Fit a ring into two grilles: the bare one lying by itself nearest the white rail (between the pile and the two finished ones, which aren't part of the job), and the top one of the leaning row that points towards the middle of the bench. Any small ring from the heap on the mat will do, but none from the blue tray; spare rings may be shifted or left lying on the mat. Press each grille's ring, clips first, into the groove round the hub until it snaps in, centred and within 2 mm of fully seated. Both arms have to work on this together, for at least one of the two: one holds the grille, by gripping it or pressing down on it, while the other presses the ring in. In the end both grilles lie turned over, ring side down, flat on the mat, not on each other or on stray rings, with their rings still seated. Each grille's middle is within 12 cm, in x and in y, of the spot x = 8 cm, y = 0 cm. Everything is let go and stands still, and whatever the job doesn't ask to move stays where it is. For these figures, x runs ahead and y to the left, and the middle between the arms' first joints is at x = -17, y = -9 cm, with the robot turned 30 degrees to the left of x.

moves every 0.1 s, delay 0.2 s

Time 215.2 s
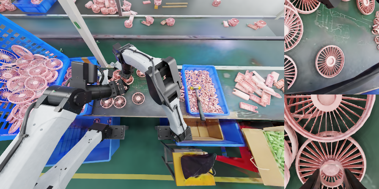C570 R473632333482598508548501588026 L474602294546579541584446509098

R501509499
R502511498
R502511498
R503510497
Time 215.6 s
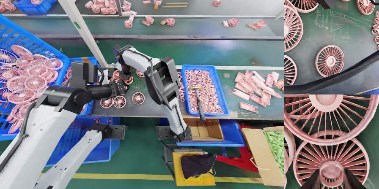C570 R473634333482598508548501588026 L474602294546579541584446509098

R503509497
R503509496
R503509496
R503509496
R503507497
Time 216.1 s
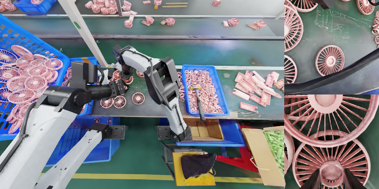C570 R473634333482598509548501588026 L474602294546579541584446509098

R502504498
R502504498
R502504498
R502504498
R504502498
R506501498
R510501497
R514501496
R516499495
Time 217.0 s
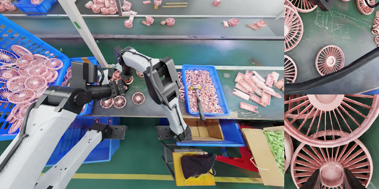C570 R473635333482598509548501588026 L474602294546579541584446509098

R515498494497499498490
R518491494496499498490
R520485494496499497490
R525472494496500498490
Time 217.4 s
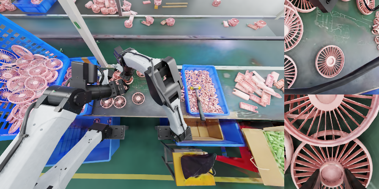C570 R473635333480597510548501588026 L474602294546579541584446509098

R530460494497500499490
R529455494498503508490
R522451495501505517490
R513452494504506525490
